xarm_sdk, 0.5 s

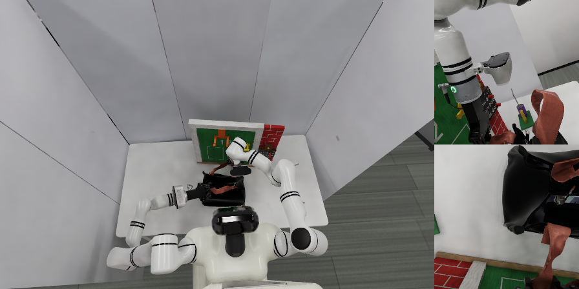R 452 -56 181, 20 -4 -98, -3 100 -5, 26. L 285 75 267, 27 -91 -30, -90 -13 -41, 14. Camera -85 50 1371, 49 -1 -87, -6 -100 -2
right.set_servo_cartesian([452.5, -55.6, 180.5, -177.3, 11.7, -177.5])
right.set_gripper_position(376)
left.set_servo_cartesian([284.7, 75.5, 266.6, -126.1, -59.1, -131.5])
left.set_gripper_position(207)

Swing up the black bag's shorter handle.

right.set_servo_cartesian([451.5, -56.3, 190.7, -187.9, 14.1, -184.2])
right.set_gripper_position(312)
left.set_servo_cartesian([284.7, 75.5, 266.5, -125.9, -59.1, -131.6])
left.set_gripper_position(0)
